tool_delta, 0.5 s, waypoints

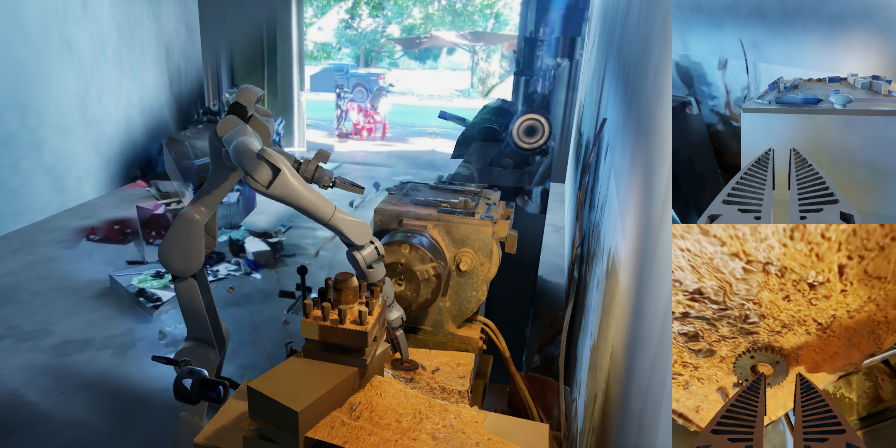R 179 912 1444, 32 94 12, -50 6 86, 38. L 92 638 2118, 94 33 -10, -11 1 -99, 20. Base. Camera 905, 0 34 94, 100 0 0

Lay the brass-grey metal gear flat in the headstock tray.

R505501516500500500501 L500500500500500500499 B500500500
